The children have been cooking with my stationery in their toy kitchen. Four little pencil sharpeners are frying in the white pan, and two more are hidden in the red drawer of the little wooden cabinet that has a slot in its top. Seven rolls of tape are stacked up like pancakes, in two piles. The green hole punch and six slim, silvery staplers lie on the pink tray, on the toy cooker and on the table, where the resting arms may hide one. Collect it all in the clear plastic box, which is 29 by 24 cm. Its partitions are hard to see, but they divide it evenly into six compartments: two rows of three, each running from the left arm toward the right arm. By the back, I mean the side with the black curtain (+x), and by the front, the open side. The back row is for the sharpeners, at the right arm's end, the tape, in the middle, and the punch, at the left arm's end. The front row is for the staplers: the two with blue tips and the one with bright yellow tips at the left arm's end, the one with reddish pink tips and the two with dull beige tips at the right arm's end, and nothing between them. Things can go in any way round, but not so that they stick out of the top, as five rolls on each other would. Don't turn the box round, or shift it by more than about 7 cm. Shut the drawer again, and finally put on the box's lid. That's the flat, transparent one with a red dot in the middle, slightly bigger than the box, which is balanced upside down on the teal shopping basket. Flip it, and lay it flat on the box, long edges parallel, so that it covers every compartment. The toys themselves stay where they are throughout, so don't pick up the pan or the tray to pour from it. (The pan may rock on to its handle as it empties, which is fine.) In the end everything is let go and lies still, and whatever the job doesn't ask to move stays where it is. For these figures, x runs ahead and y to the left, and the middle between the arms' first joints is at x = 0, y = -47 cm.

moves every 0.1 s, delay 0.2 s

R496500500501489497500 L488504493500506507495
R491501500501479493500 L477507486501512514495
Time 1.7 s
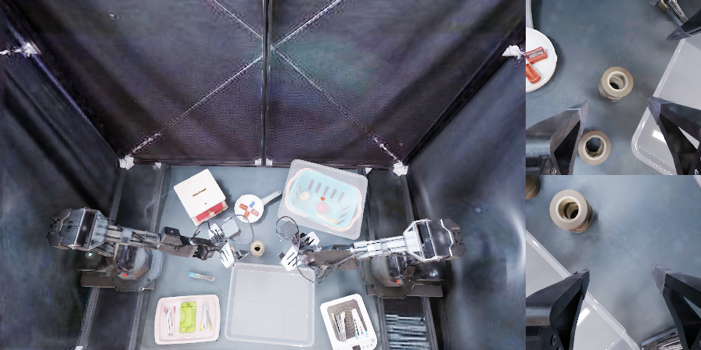C563 R527787319464587533574504568063 L490780321568570524548483414062

R484500501501468490493 L462508476499519522489
R479498502501463489493 L452510470498523527492
R476496502501460489492 L446512464497524531488
R476496501500460489495 L446511461497525532491
R476496501500460489493 L449509461498526530488
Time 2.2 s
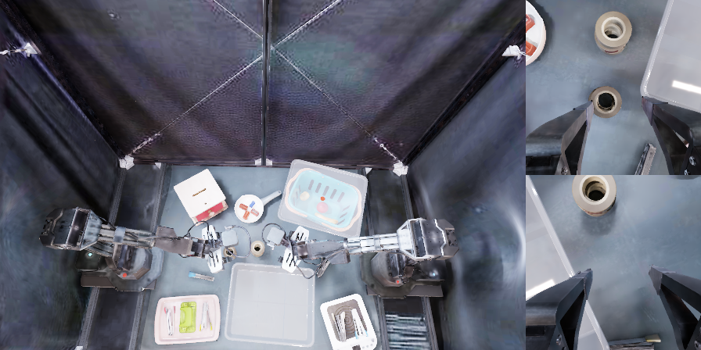C563 R524789319467592521536492593056 L475786315547588512525500403049

R477496501500460489495 L452509464499526529492
R477495501501459488494 L463513472499521523492
R477495501501459488500 L472517477500517518500
R477494501501460488493 L486516485499509510500
R478494501501460488495 L494514491499505505500
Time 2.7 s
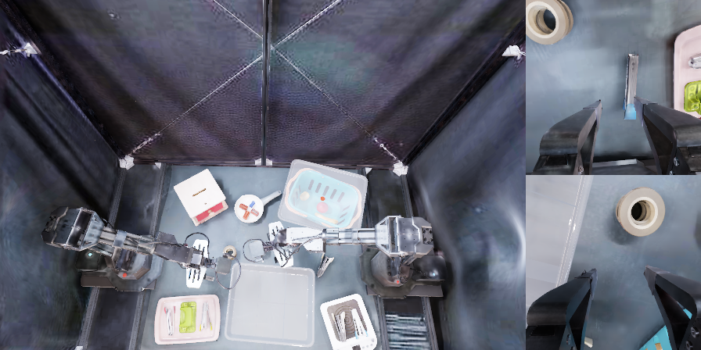C563 R516790318480598505466489593046 L453793302505600502488502401033

R480494502501465490495 L498509495
R483495501500470492500 L499504497
R486496501500478495500 L500501497
R489498500500485497500 L500501497
R492495500500492500500 L500501497
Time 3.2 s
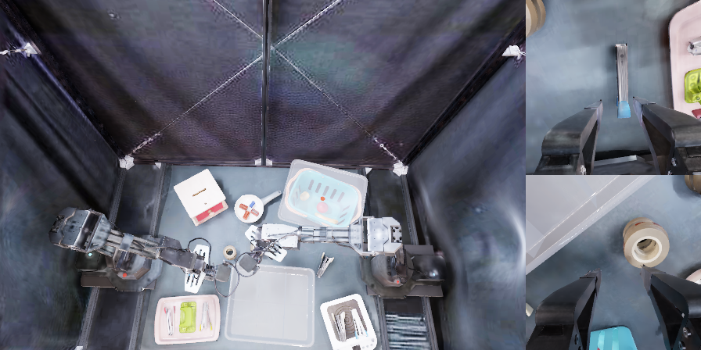C563 R509792319499600500420499560038 L450797299499600501481501402032

R494493498500497502500 L500501498
R494491498500499503500
R494491497
R494491497499499503500
R494491497499499503500
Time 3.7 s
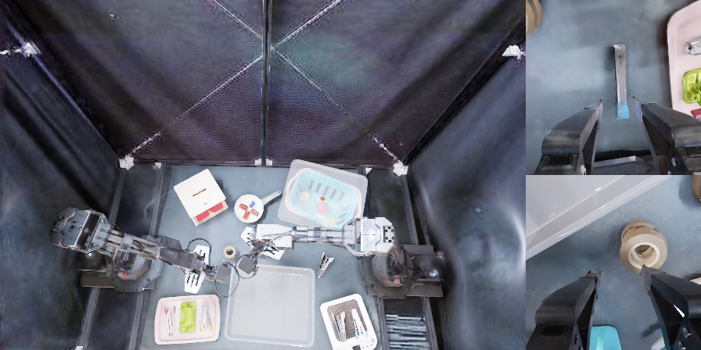C563 R508793320503600501415502552038 L450798299499600501481501402032

R496492498
R498494499
R499495499
R499495499
R499495500
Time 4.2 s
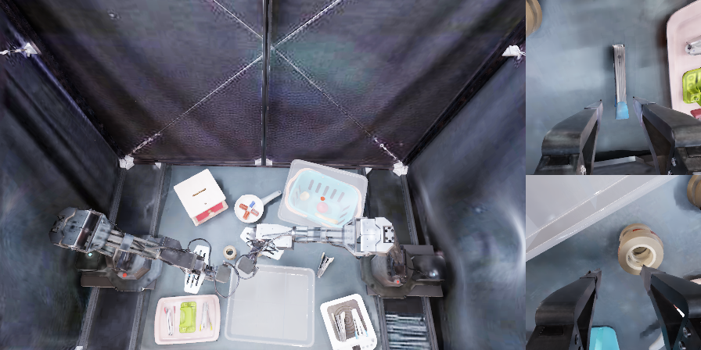C563 R507792319501600500415501552038 L450798299499600501481500402032

R499496500
R499496500
R499498501
hold
hold
hold
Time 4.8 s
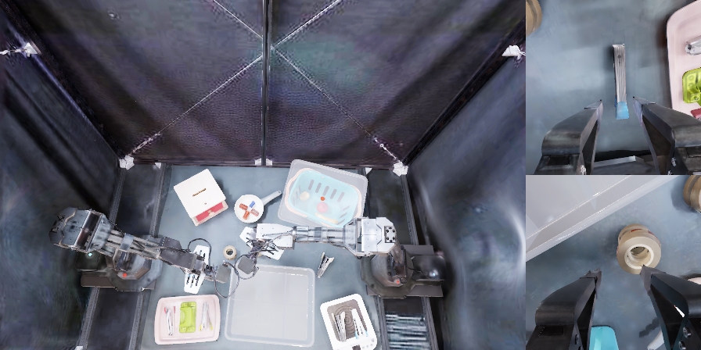C563 R506791319500600500414500552038 L450798299499600501481500402032

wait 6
L498507497500499500500
L497515496
L499518495500498499500
L500519496
L501516498
L501515499
L501512500
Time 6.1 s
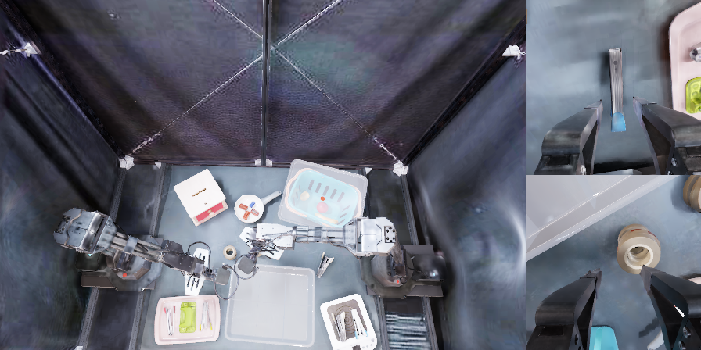C563 R506791319500600500414500552038 L450804297499600501482501402032

L501509500
L501504500
L500502500
hold
hold
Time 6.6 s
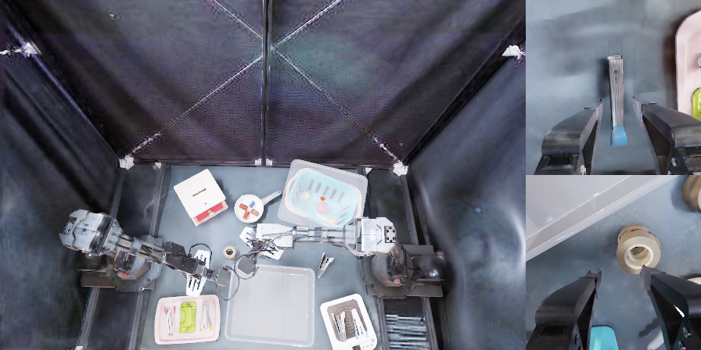C563 R506791319500600500414500552038 L450808297499600501482501402032

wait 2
L500500500500500500468
L500500500500500500468
L500500500500500500483
L500500500500500500488
L500500500500500500488
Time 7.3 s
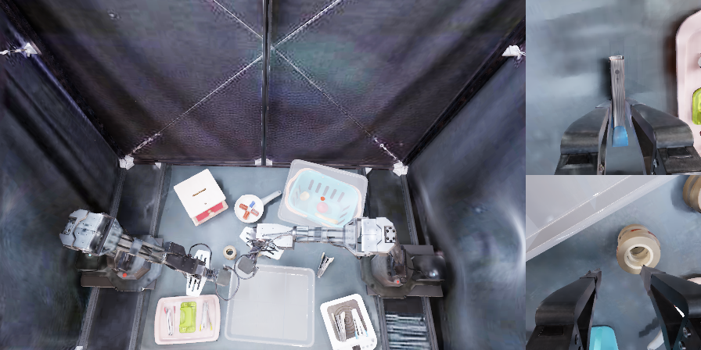C563 R506791319500600500414500552038 L450808297500600501482501402012

L500500500500500500488
L500487500
L500475500
L503456499
L507444497500501498490
L517450488498512500490
L525461481497522502490
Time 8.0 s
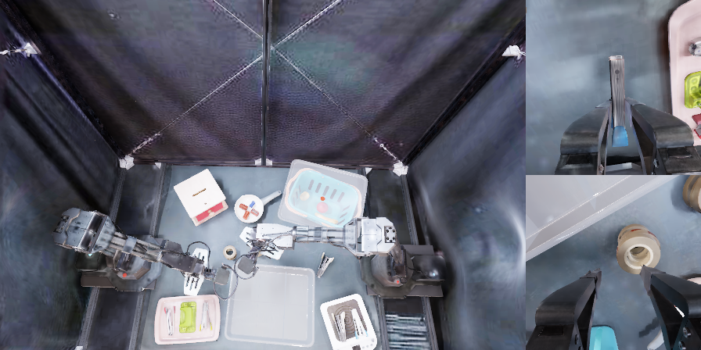C563 R506791319500600500414500552038 L449800297497600501483501402013

L534477471495532504490
L539489466494538505490
L542495462493541505490
L543496462493541506490
L543496462494540506490
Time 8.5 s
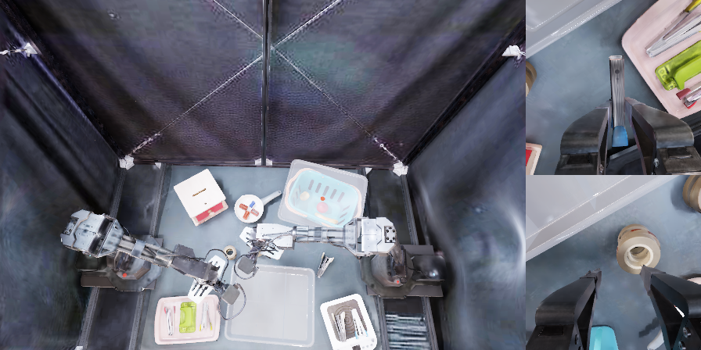C563 R506791319500600500414500552038 L460789288490599498444493418013

L543495462494540506490
L542495462493540505490
L540494464493539505490
L535493468494534504490
L530492472495529503490
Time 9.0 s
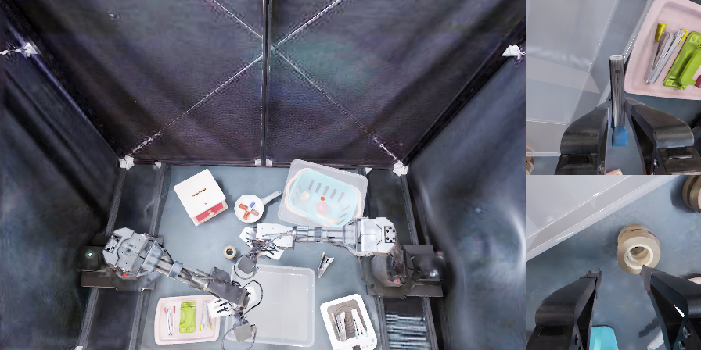C563 R506791319500600500414500552038 L478791273477597500408478469013

L522491479496521502490
L517490485496515501490
L510488491497508499490
L506488495498503498490
L504488497498502498490
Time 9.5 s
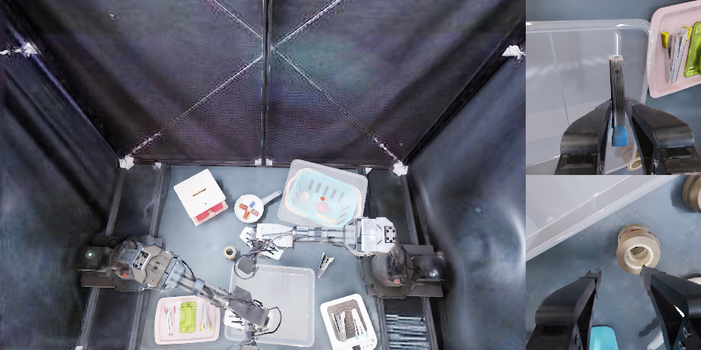C563 R506791319500600500414500552038 L488792264471596504404471504013

L503489497498502498490
L503489497498501498490
L503489497
L502490498
L502492498
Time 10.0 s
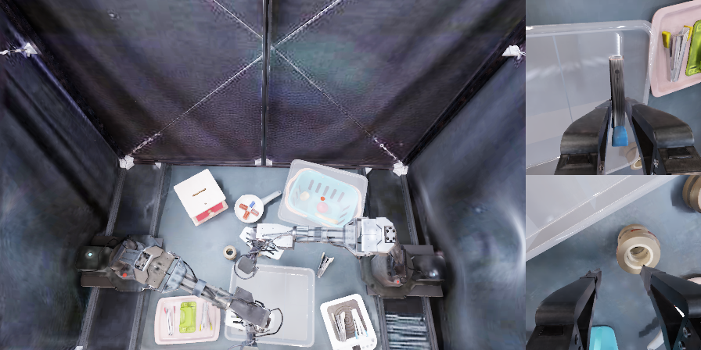C563 R506791319500600500414500552038 L489791264471596504405471505013

L501493499
L501494499
L501495500
L501497500
hold
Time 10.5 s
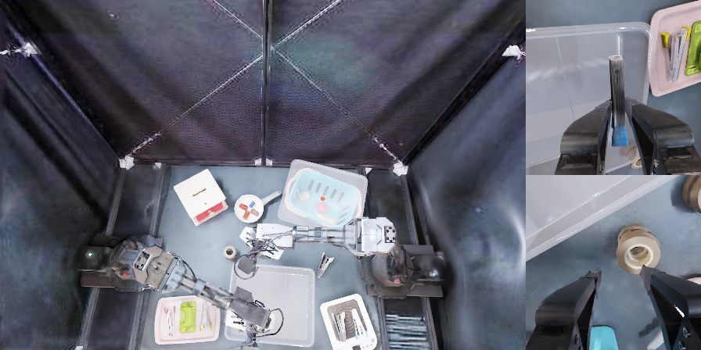C563 R506791319500600500414500552038 L489790263472596503404472506013

hold
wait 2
L497509498500501500490
L493518495500502500490
L490527496
L488532498
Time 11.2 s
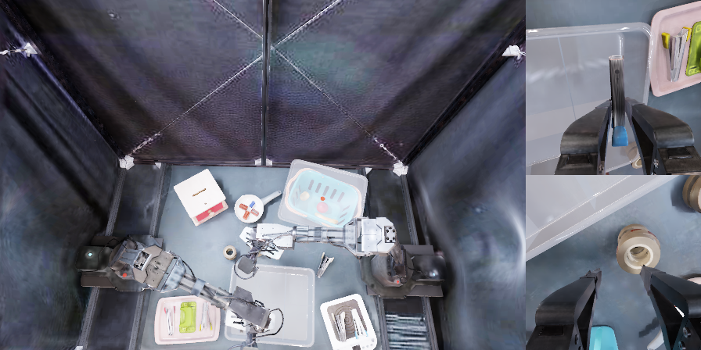C563 R506791319500600500414500552038 L489790263473596503404473507013

R502508500 L489531501
R505517501 L489529503
R506521501 L490525503
R505522501 L491522502
R504519500 L491519502
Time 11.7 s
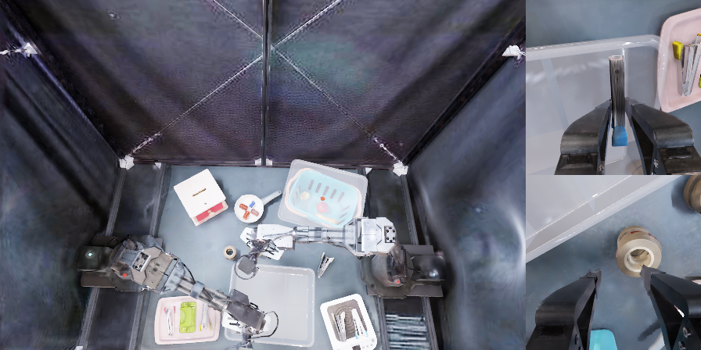C563 R506793319499600500414499552038 L486800262474596503404474508013

R504519500 L492517501
R504516500 L493513501
R505514500500500497500 L493511501
R505512500500500497500 L493510502502501502490
R506511500500500497500 L493510502502501502490
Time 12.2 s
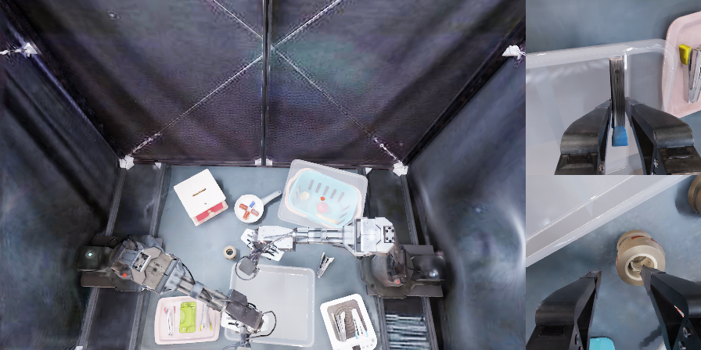C563 R506797319497600500414498552038 L485804262474597502404474508013

R506511500500500497500 L495508502501500502514
R505511500500500497500 L497506502501500502507
R503508500 L499505502
R502504500 L499503502
R501502500
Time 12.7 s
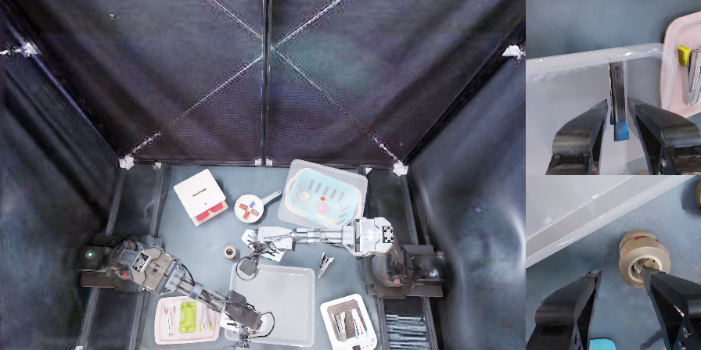C563 R507799319499600501414499551038 L484806262473596503404473508020

hold
hold
R501500500500500500462
R501500500500500500462
R500500500500500500477
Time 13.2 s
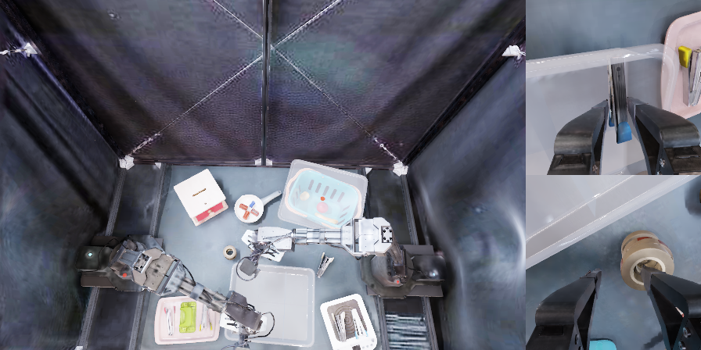C563 R508799319500600500414500551031 L484806262472596504404472508019

R499499500500500500488
R499499500500500500488
R499499500500500500488
R499499500 L504486500
R499499500 L508472499
R499486500 L514455498
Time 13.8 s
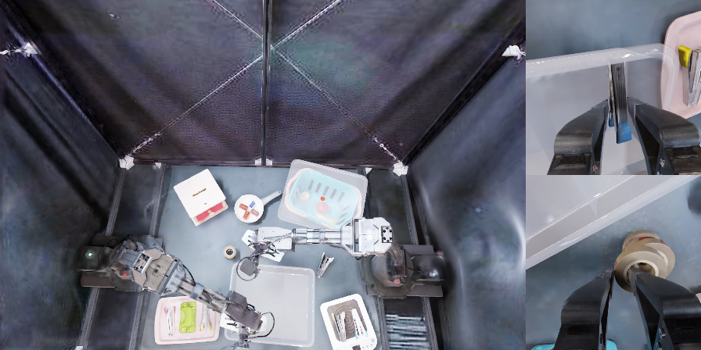C563 R508800319500600500414500551013 L483806262472596504404472509019

R499473500 L519442499
R501465490500496501490 L507447500499498496505
R502460480500492502490 L493457502499497494505
R506470457500484503490 L469475502499495490514
R510483440500478503490 L448490503499495488511
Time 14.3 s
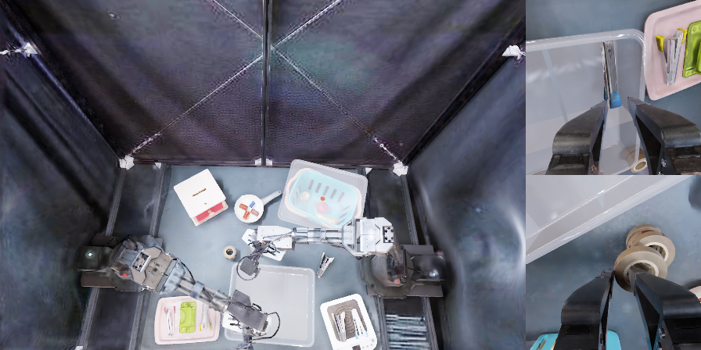C563 R509794318503600500414503550013 L486791262471596504405471508022

R514495432500475503490 L434501501499495486517
R516500433500476502490 L428506501499495486512
R514499446500480502490 L429509502499495487517
R512498457499484502490 L433510504499495488512
R508497471499489502490 L447514503499496490512
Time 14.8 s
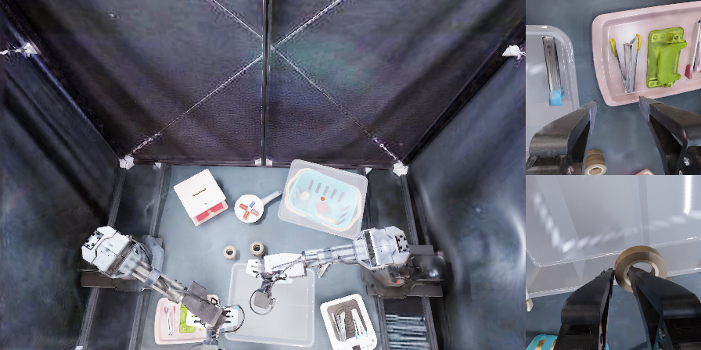C563 R514791294502600501402501521013 L462789264487599502401487500047

R506496479500492501490 L459518503500498492506
R504496488500495501490 L476519502500499495500
R502495493 L487518501
R502495496 L495512500
R502495497 L498506500
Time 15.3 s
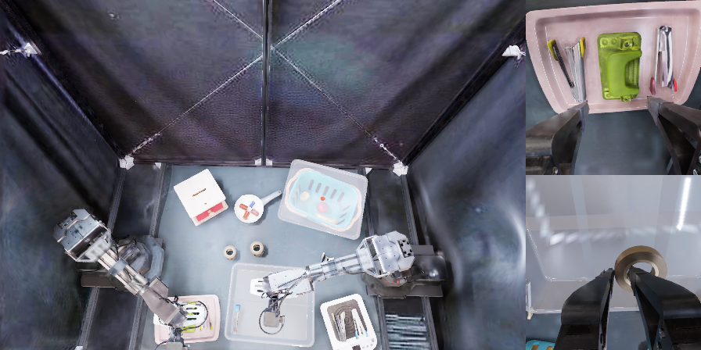C563 R516792284501600501400501508013 L442795265500600501400500496061

R502495498 L499503500
R502495498 L499502500
R501496498 L499503500
R500497498 L499502499
R500499498
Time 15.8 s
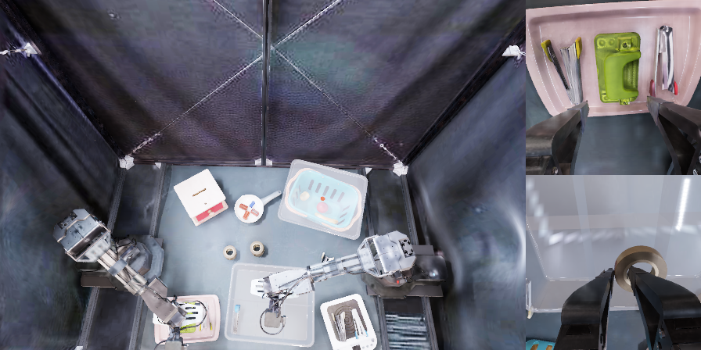C563 R517791284501600501400501508013 L442796265500600501400500495061

hold
hold
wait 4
R500509501
R500518502
R500525501
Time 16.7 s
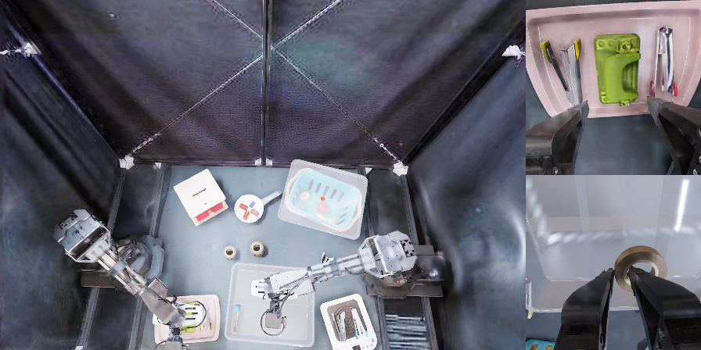C563 R517791283500600501400500507013 L442797265500600501400500495061

R500531501
R501534500
R502532500
R503528501
R503525500
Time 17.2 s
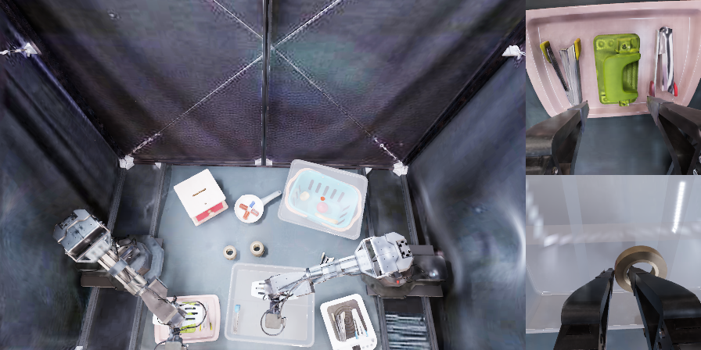C563 R516799283498600500400498507013 L441797265500600501400500495061

R503522500
R502519500
R503515500
R504512500
R503509500
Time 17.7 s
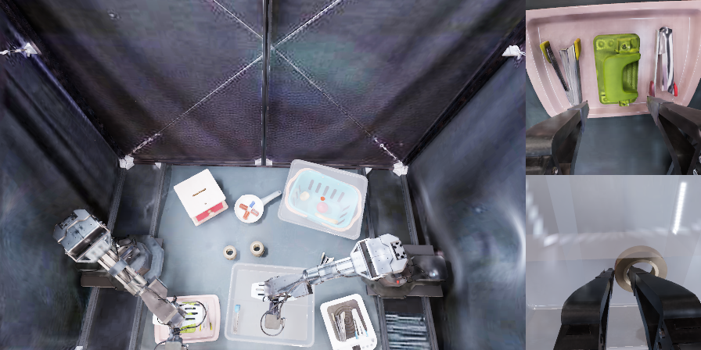C563 R516805283498600500400498506013 L441797265500600501400500495061

R503509501
R503509501500501498514
R503509501500501498511
R503506501500501498508
R502504501
R501503500
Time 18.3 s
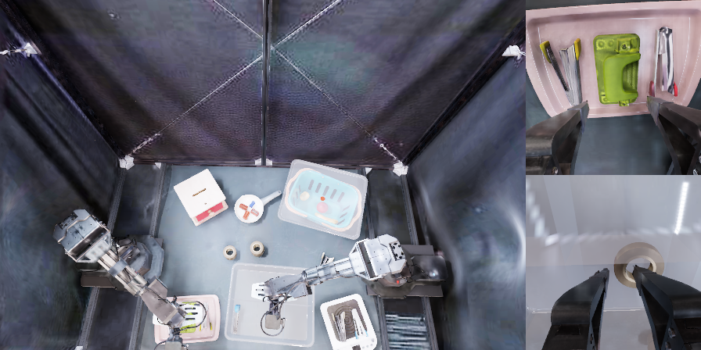C563 R516807283499600500400499507023 L441797265500600501400500495061

hold
R500487501
R500473500
R497452501
R493436502500500503500
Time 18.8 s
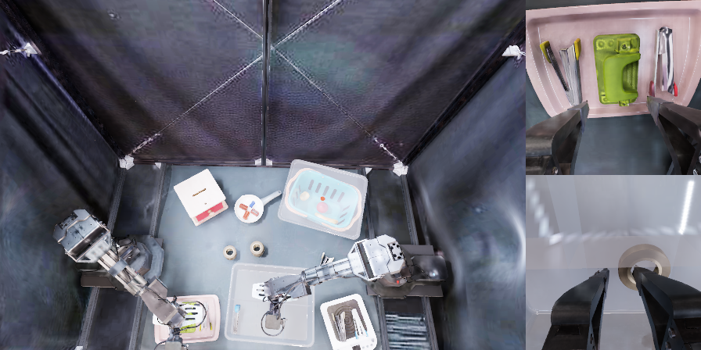C563 R518807283502600501400502507023 L441797265500600501400500495061

R490442514500503504500
R488456527500506504500
R482475549499511504507
R479489565499515503507
R479497570500515503508
